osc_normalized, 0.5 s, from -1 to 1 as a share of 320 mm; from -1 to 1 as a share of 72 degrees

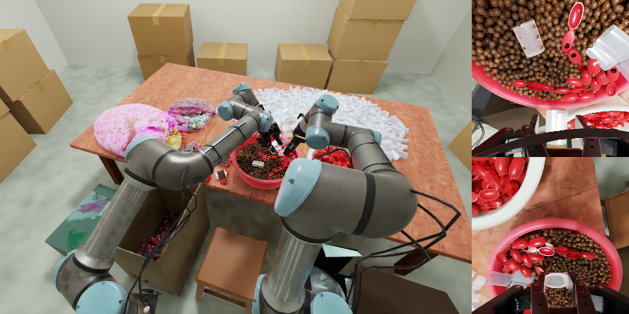R 630 -261 200, 19 27 -94, -82 58 0, 35. L 660 -215 191, -41 -58 -71, 82 -58 0, 55. Camera -129 -55 952, 69 3 -73, 4 -100 0

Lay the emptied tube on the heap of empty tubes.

[0.001, 0.000, 0.001, 0.000, 0.000, 0.000, 0.63, -0.001, 0.015, -0.009, -0.004, -0.028, -0.028, -0.25]
